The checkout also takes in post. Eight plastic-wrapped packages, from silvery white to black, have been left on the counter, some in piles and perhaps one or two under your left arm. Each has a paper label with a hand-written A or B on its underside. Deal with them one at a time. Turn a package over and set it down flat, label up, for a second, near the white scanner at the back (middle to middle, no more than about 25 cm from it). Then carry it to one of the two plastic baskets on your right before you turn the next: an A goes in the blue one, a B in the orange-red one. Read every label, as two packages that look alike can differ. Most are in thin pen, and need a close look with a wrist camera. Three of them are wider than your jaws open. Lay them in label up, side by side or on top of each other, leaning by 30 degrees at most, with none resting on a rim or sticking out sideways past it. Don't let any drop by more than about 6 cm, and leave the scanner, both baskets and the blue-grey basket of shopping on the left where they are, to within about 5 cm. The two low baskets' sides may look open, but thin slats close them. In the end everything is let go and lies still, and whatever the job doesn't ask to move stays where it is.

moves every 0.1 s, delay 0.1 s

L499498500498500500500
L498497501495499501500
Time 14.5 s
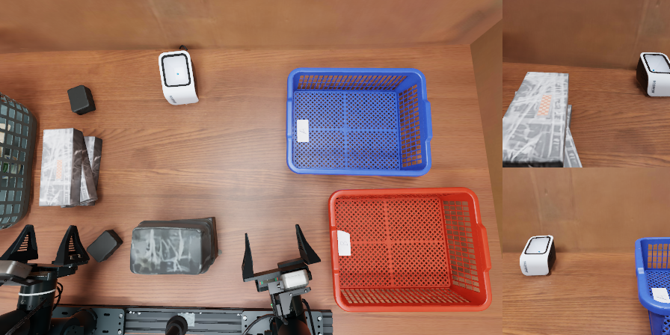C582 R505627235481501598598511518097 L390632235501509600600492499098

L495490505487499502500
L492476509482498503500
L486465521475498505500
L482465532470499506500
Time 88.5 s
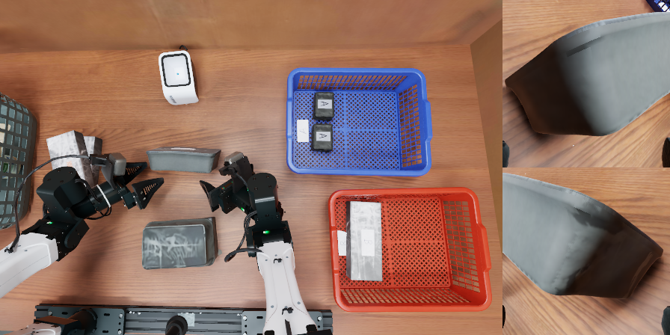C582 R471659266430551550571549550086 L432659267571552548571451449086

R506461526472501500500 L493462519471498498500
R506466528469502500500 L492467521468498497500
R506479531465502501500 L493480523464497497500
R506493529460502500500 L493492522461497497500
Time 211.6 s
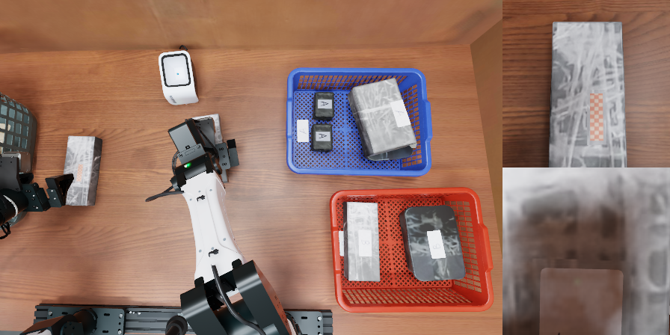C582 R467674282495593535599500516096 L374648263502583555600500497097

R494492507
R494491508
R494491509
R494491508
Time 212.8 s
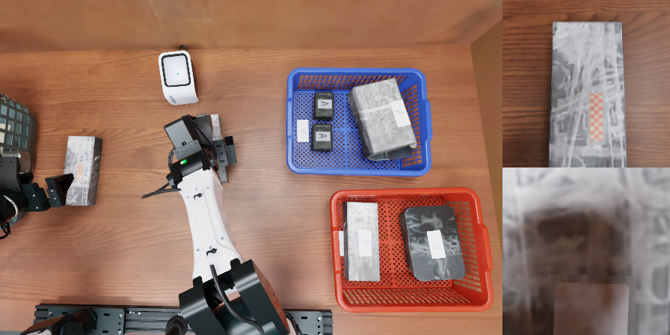C582 R465672284495593536599499516096 L374648263502583555600500497097

hold
R499500500500500501460
R499500500500500501460
R499500500499500501460
R499500500500500501460
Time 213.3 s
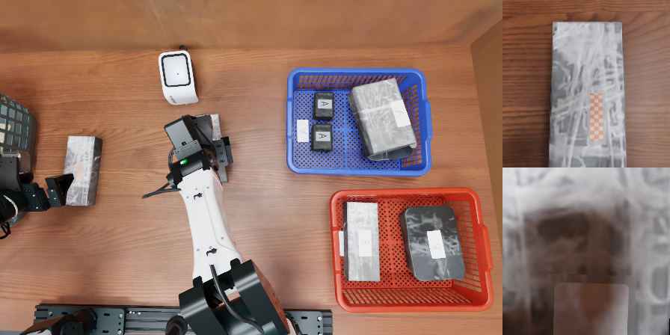C582 R465672284495593536599499516077 L374648263502583555600500497097

R500500500500500500460
R500494500
R500488500
R501474499
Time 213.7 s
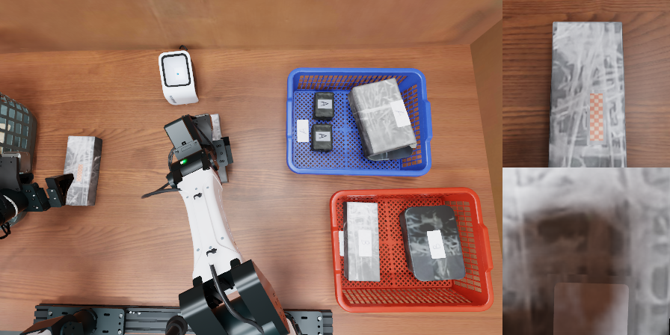C582 R465672284495593535599499516077 L374648263502583555600500497097

R503462499
R511449497503501502490
R518436496505501503490
R531422491508501504490
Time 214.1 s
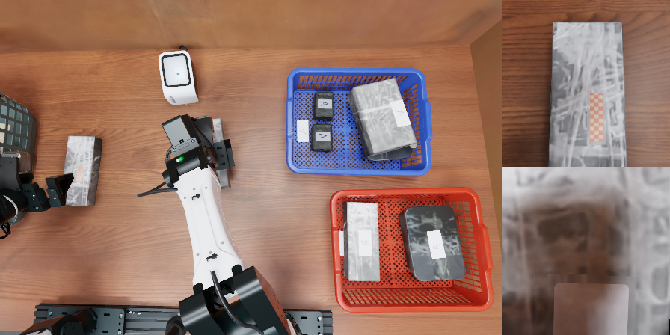C582 R468668279498596528599497516077 L374648263502583555600500497097

R544416488509502504490
R559421478508503503490
R566434468505502502490
R570449462503501501490
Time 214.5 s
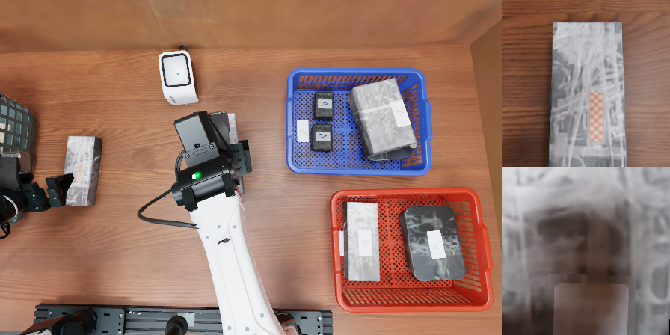C582 R481644274497594534599499512077 L374648263502583555600500497097

R571457460502500501490
R573466457502499501490
R573472456503499501490
R573483453503498501490
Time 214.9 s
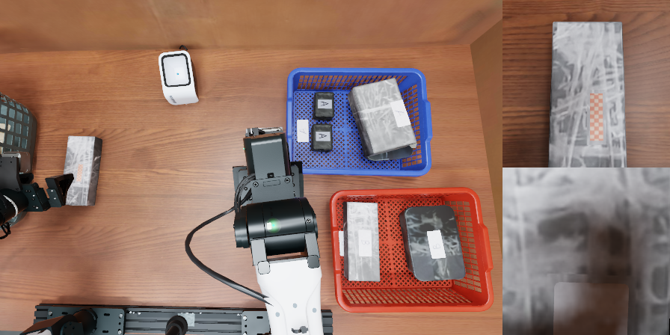C582 R507631261499594534600500505077 L374648263502583555600500497097

R572491452502497500490
R570503452502496500490
R568511453502495500490
R563521455502493501490
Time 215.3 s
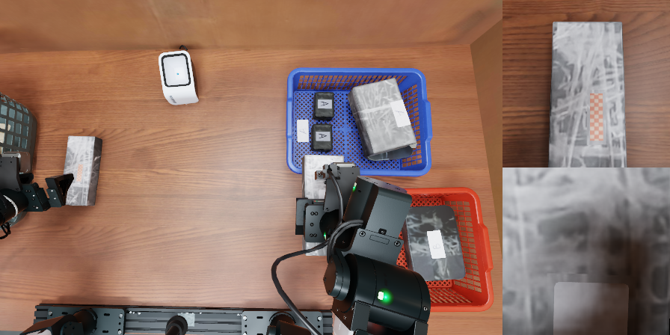C582 R534629245501594534600500498077 L374648263502583555600500497097

R560527457503492500490
R551533463504491500490
R544537468504491500490
R531538476502492501490
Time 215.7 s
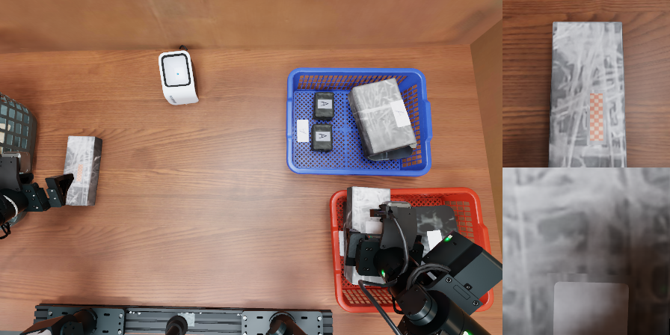C582 R557639230503594535600499495077 L374648263502583555600500497097

R522537480501493502490
R511533487502494502490
R506532490502495502490
R498531493502496503490
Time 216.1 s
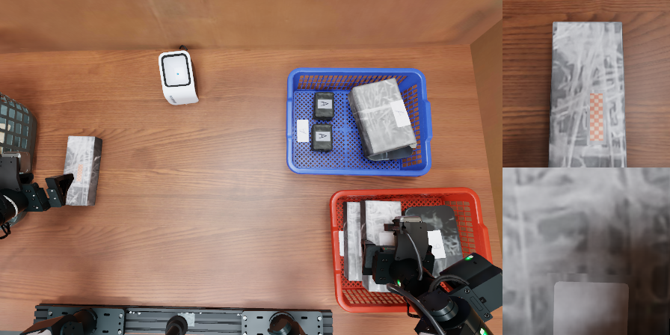C582 R567650224502594535600498498077 L374648263502583555600500497097

R495531494502497503490
R493525495502498503490
R493520495501499504490
R493512496501499503490
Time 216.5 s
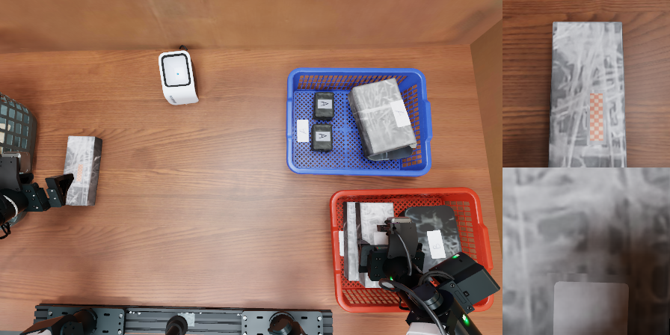C582 R568659223501594535600498501077 L374648263502583555600500497097

R494508497502500503490
R494505496502500503521
R494505496502500503521
R494505496501500503518
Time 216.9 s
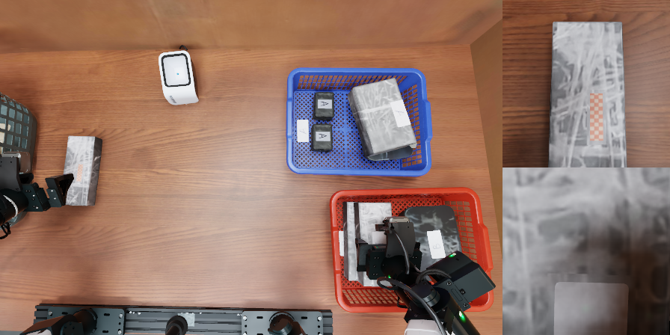C582 R568660224501594535600499501088 L374648263502583555600500497097

R494505496
R494504496
R496502497
R498500499
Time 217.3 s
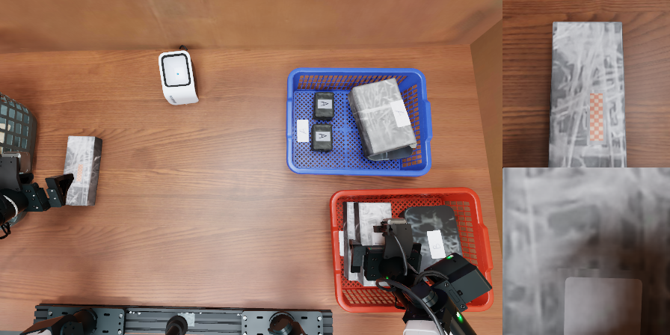C582 R567662223499593536600501501096 L374648263502583555600500497097

hold
hold
hold
R500493500 L500507499
R500488500 L500513498
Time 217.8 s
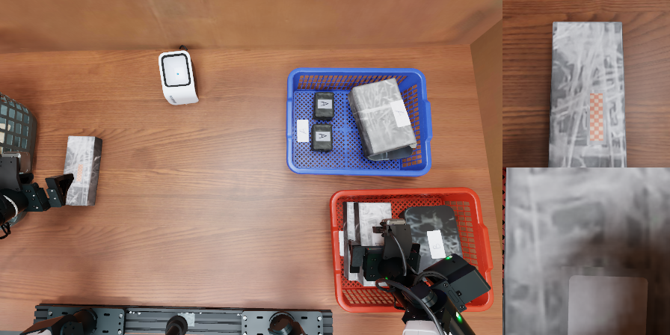C582 R566662223498593536600502501096 L374648263502583555600500497097

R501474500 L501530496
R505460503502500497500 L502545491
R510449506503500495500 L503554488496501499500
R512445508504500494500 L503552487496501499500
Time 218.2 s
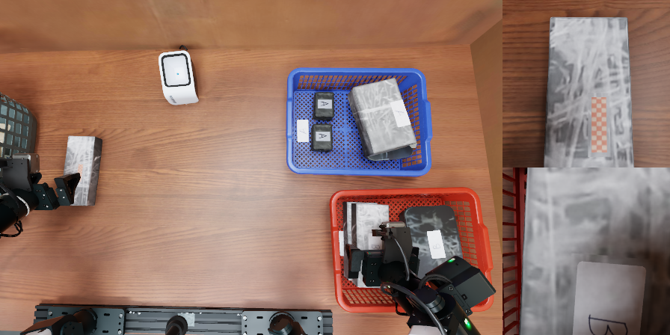C582 R563657221494594533600506501096 L374655264502582557600500497097

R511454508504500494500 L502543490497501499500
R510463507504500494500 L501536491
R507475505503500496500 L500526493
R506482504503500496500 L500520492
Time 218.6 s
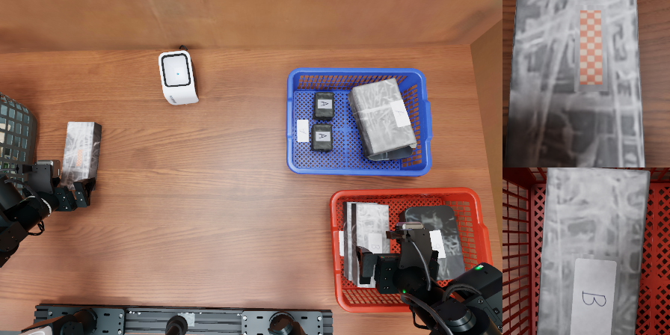C582 R565646222496594535600504501096 L375668262502583556600499498097

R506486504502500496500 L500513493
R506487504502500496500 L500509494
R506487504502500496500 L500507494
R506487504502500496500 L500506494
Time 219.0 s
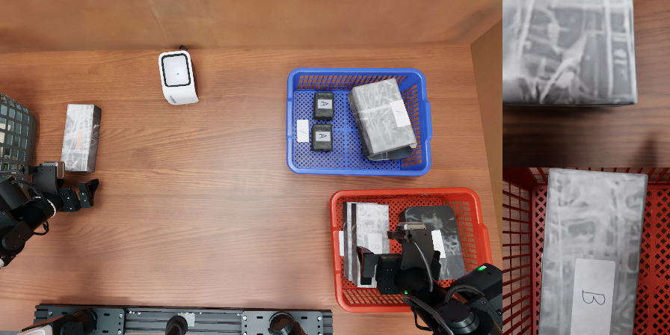C582 R565645222496594535600504501096 L375671262503583555600498498097

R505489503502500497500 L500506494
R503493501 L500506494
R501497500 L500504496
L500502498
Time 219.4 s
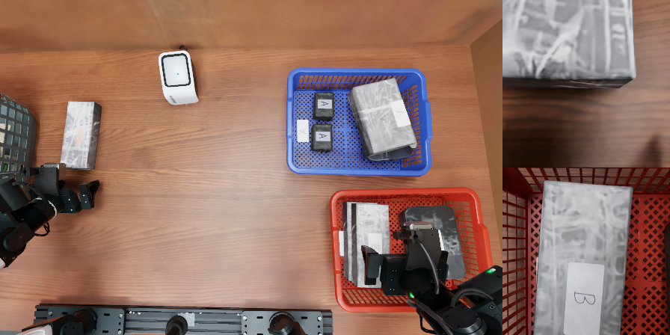C582 R566642223499593537600501501097 L375672261503584555600499497097

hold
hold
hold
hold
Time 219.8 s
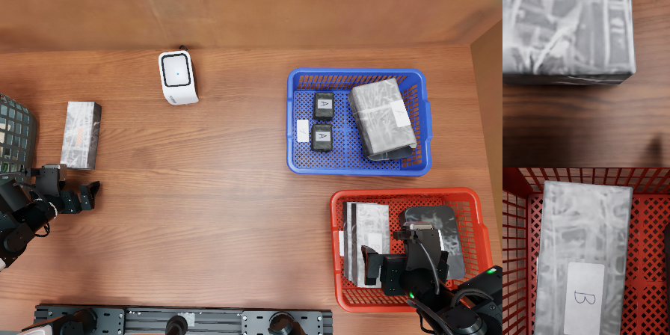C582 R566642223499593537600501502097 L375672260503584555600499496097

hold
L500494500
L500488500
L500473501
L498455506
L495445522507500502500
L493446533509500502500
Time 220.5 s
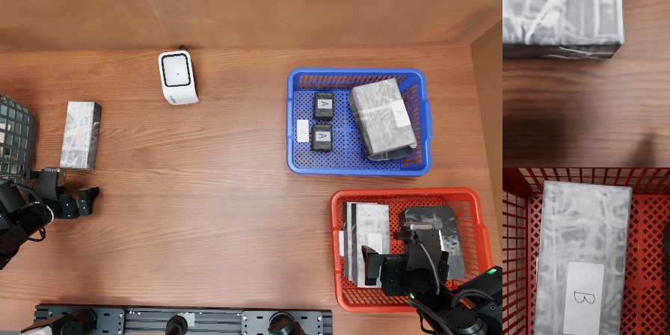C582 R566642223499593537600501502097 L376669257504587549600497496097

L493463540506500502500
L495476545504500501500
L494488548
L496493547
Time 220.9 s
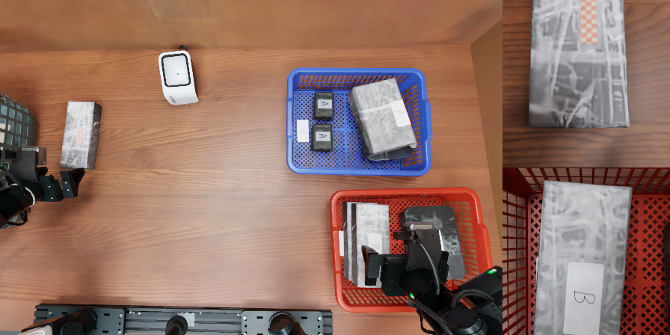C582 R566642223499593537600501502097 L373659270503584554600499496097

L498497542
L499500538
L500509526
L501516519
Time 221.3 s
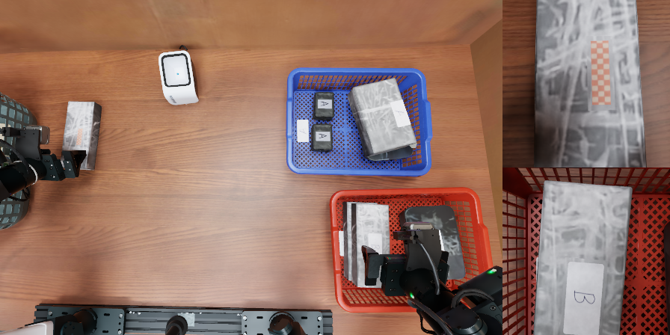C582 R566642223499593537600501502097 L371662281504585553600499495097

L502520512
L503523507
L504523500
L505520498
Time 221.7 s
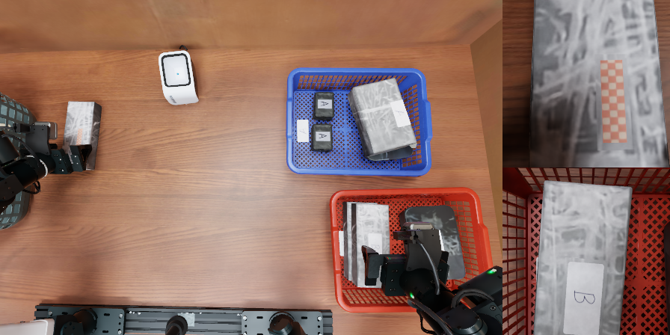C582 R566642223499593537600501502097 L371668285504583556600499495097

L505511499
L504505500
L504502501
L504502501
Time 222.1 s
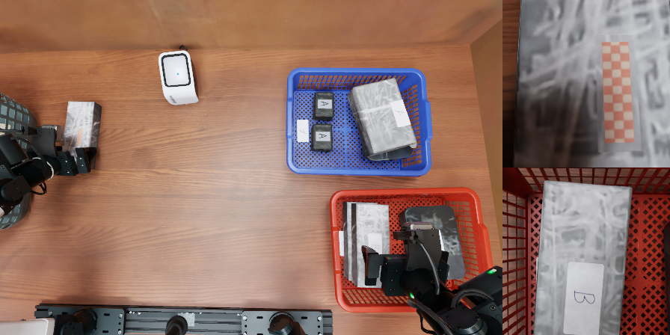C582 R566642223499593537600501502097 L371672285504583555600499495097

L504502501
L504501501
L503501500
hold
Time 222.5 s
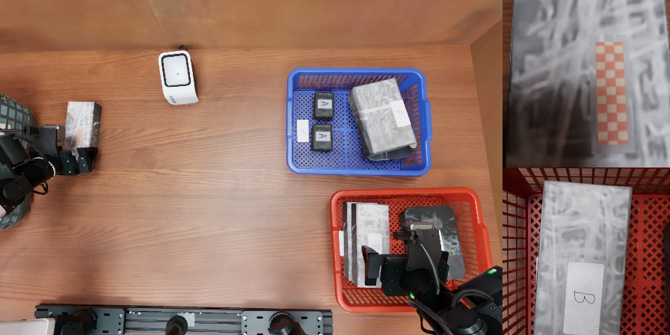C582 R566642223499593537600501502097 L372672285503584555600499495097

hold
hold
hold
hold
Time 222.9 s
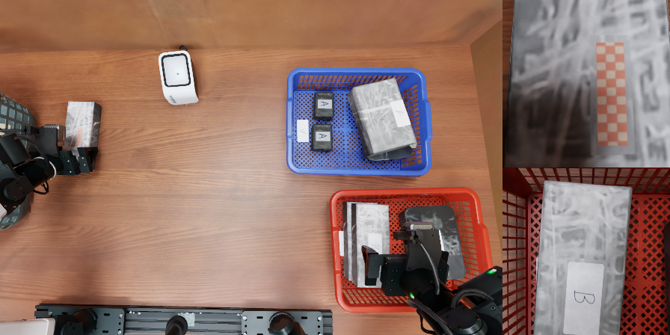C582 R566641223499593537600501502097 L372672285502584555600499496097

L501500500500501500460
L500500500500501500460
L500500500500501500460
L500500500500501500460
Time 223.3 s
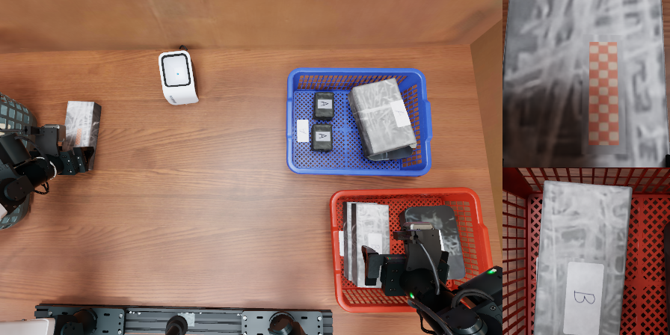C582 R566641223499593537600501502097 L372672285502584555600499496072

L500500500500501500460
L500500500500500500460
R496499502501501500500 L500494500
R492499504503502501500 L500488500
R476496511509507504500 L502477500501500498490
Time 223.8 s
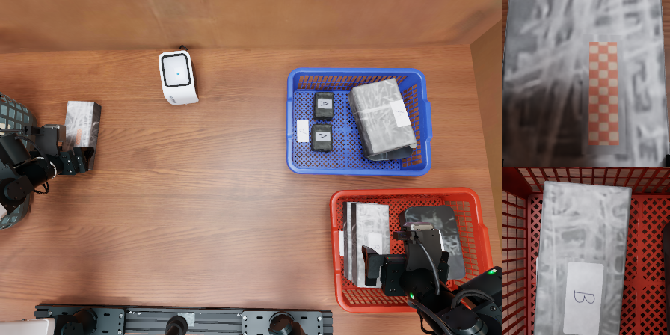C582 R566641223500593537600500501097 L372672285503584555600499496072

R460497518513511508500 L504464501503499497490
R435499526519515517500 L517458501509497491490
R422500532523517524500 L528455504516494485490
R412501533524517534500 L549454501521492473490
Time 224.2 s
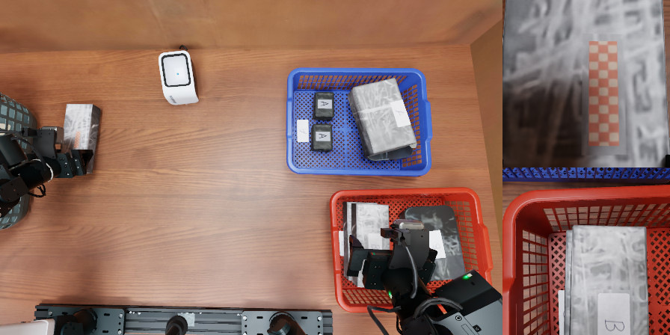C582 R556636230504584554600499494097 L374669282505584553600495498072

R408503532523516542500 L564458496522492463490
R407507530517511551500 L576460492519494453490
R407511527512507557500 L581461488515496447490
R409515526504501560500 L584460486509501443490
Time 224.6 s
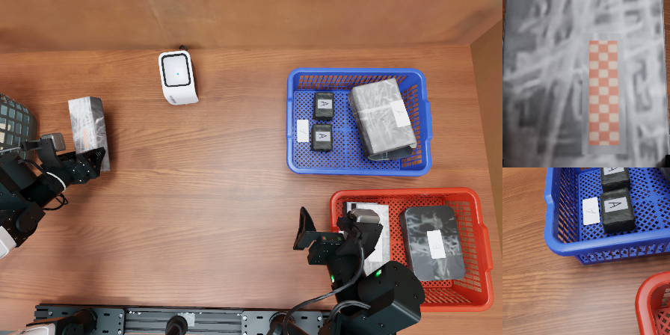C582 R529631245488558581595529494097 L393660281525565572593463501072

R409519522497495562500 L584460483504505441490
R412524520488489561500 L584460482498511441490
R415531517480484559500 L583464480492516443490
R417534515473478554500 L581473478485521447490
